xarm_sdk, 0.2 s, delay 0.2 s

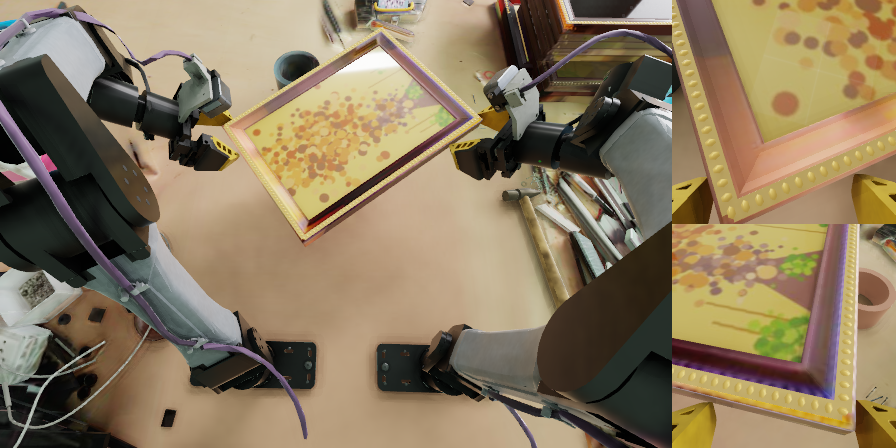R 348 -186 149, 56 61 -55, 76 -64 6, 66. L 354 204 120, 16 -71 -69, -97 -26 4, 66. Camera 34 13 570, 35 2 -94, 2 -100 -1
right.set_servo_cartesian([348.4, -186.4, 149.1, 173.5, -56.3, 55.3])
right.set_gripper_position(603)
left.set_servo_cartesian([353.9, 204.1, 119.8, 176.3, -46.2, -72.4])
left.set_gripper_position(600)

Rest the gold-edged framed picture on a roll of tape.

right.set_servo_cartesian([420.1, -103.9, 153.6, 188.9, -59.6, 55.7])
right.set_gripper_position(582)
left.set_servo_cartesian([401.8, 203.5, 154.8, 170.7, -56.9, -61.1])
left.set_gripper_position(588)
